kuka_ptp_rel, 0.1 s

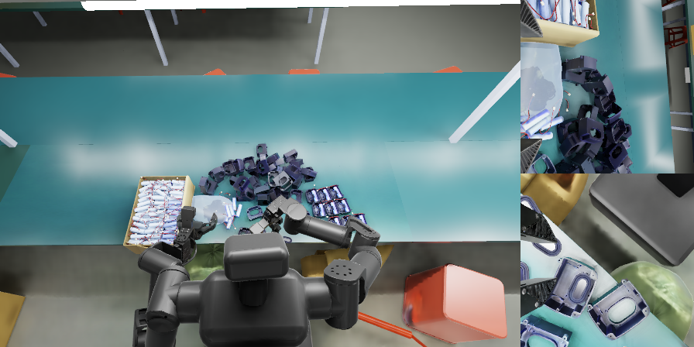R joints -44 -37 72 -113 34 27 85, 352 -51 66, -5 10 -99, 74 68 3, 43. L joints 21 18 16 -161 46 79 20, 381 229 230, 82 -10 -56, -15 -99 -3, 108. Camera -93 -23 1317, 52 0 -86, -1 -100 -1

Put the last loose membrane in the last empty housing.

R: PTP_REL {A1 1.41, A2 -0.45, A3 -1.02, A4 -1.37, A5 0.20, A6 4.07, A7 -0.11}
R: GRIP(42.1)
